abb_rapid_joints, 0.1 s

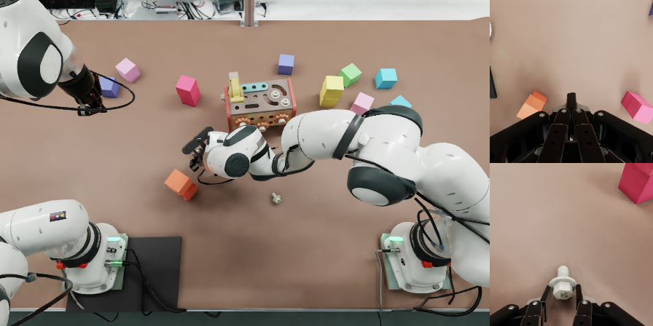R joints 62 52 1 -88 -74 169 87, 325 202 24, 42 44 -79, 72 -69 0, 32. L joints 14 -44 -26 -145 -18 104 -92, 330 422 341, 0 0 -100, 100 1 0, 1. Camera -87 27 1040, 35 0 -94, 0 -100 0
T_ROB_R: MoveAbsJ [62.3,51.6,1.0,-88.4,-73.6,168.6,86.6], vmax, fine, tool0;
T_ROB_R: g_MoveTo 31.6;
T_ROB_L: MoveAbsJ [13.6,-44.0,-26.3,-145.3,-17.8,104.2,-92.2], vmax, fine, tool0;
T_ROB_L: g_MoveTo 0.7;

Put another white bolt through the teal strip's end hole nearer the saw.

T_ROB_R: MoveAbsJ [60.8,40.4,0.3,-100.3,-73.7,171.6,92.7], vmax, fine, tool0;
T_ROB_R: g_MoveTo 0.1;
T_ROB_L: g_MoveTo 0.0;
